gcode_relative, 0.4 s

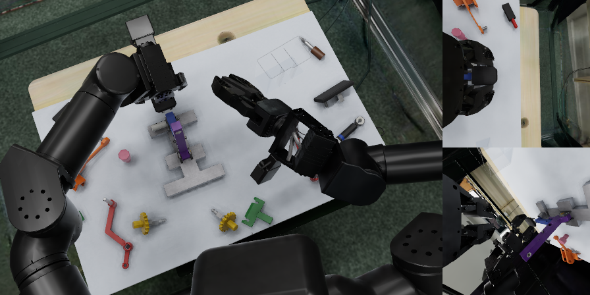R 485 -123 204, 90 35 -27, -10 76 65, 15. L 574 6 70, 26 0 -97, -2 -100 0, 54. Camera 131 40 1046, 25 -12 -96, -39 -92 1

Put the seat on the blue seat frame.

T1 G91 G1 X0.0 Y0.0 Z0.0 A0.0 B0.0 C0.0 S15.4
T2 G91 G1 X-8.8 Y-0.5 Z-1.2 A0.0 B0.0 C0.0 S13.4
